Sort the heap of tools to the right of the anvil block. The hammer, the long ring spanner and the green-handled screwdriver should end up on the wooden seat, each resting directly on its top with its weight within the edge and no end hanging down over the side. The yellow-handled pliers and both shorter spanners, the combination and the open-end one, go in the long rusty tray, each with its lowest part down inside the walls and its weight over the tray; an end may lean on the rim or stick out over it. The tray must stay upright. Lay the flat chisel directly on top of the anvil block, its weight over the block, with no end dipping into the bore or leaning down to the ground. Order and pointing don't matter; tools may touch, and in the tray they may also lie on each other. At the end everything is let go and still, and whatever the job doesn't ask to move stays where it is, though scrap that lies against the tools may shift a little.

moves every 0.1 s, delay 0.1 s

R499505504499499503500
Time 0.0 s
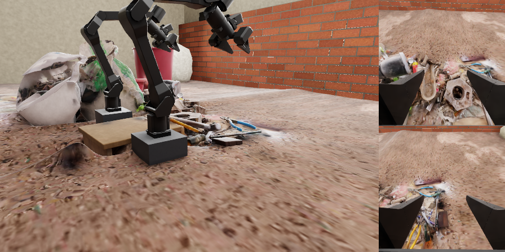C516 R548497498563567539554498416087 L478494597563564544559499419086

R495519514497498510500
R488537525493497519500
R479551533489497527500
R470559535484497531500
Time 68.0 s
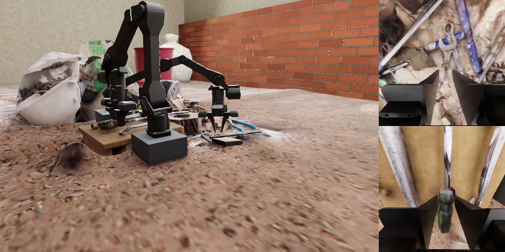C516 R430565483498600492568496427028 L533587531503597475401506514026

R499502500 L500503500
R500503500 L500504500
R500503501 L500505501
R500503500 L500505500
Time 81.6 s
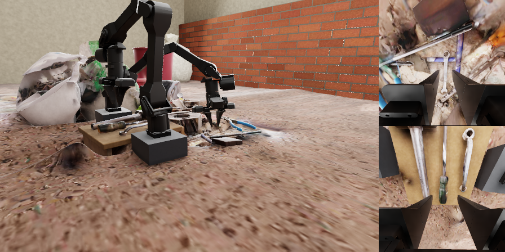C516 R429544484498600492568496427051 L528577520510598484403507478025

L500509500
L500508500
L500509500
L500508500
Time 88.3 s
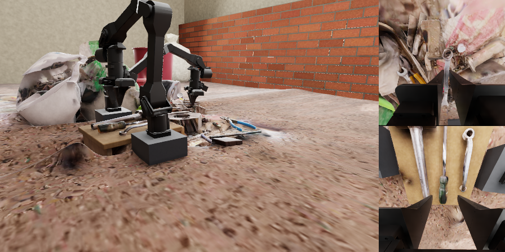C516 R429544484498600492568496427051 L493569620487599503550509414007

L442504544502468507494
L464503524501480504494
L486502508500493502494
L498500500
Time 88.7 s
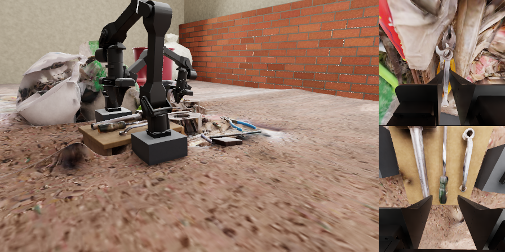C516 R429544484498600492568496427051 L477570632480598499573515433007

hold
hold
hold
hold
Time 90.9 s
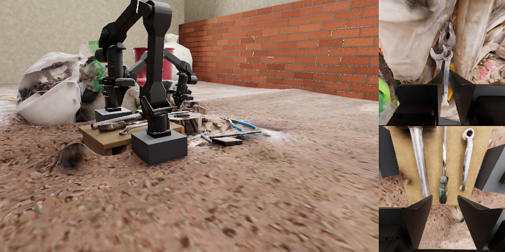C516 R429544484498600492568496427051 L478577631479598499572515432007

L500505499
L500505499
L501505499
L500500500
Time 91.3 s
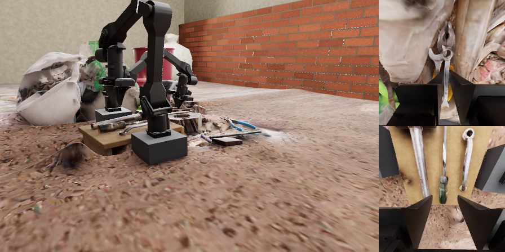C516 R429544484498600492568496427051 L478578631479598499572515432007

L500500500
hold
hold
hold
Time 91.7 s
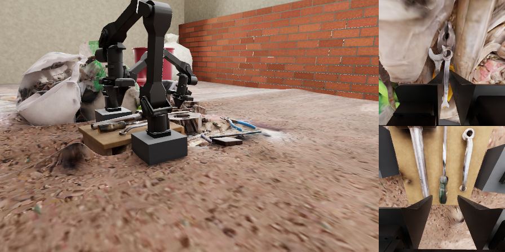C516 R429544484498600492568496427051 L478578631479598499572515432007

L500501500500500500520
L500500500500500500520
L500500500500500500517
hold
L499480501
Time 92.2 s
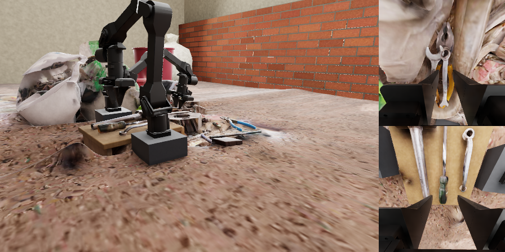C516 R429544484498600492568496427051 L479578631479598499572514432027

L500462500
L498448491
L497445481
L494449473
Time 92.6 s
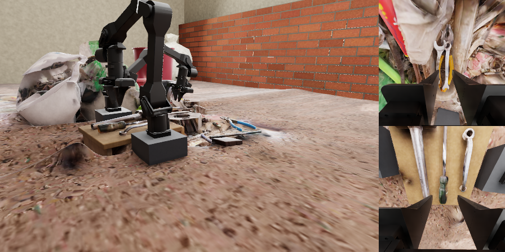C516 R429544484498600492568496427051 L478561628479598500572515433026

L490452470
L492472480
L497491493
hold
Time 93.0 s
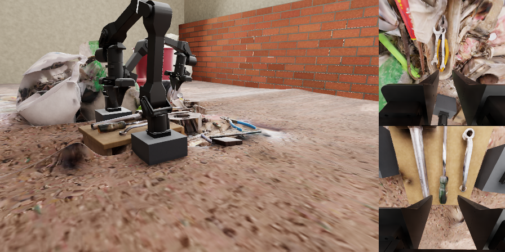C516 R429544484498600492568496427051 L476548621479598499572515432026

hold
hold
hold
hold
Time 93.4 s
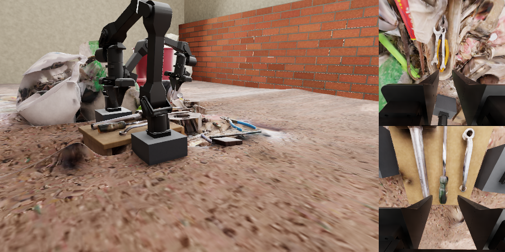C516 R429544484498600492568496427051 L475549621479598499572515432026

hold
hold
hold
hold
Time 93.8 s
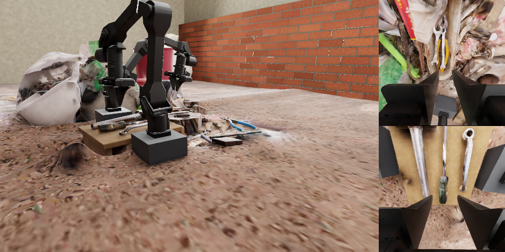C516 R429544484498600492568496427051 L475549621479598499572515432026

hold
hold
hold
hold
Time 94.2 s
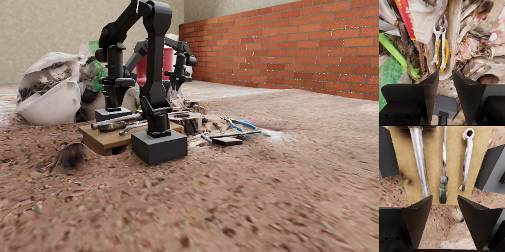C516 R429544484498600492568496427051 L475549621479598499572515432026

done
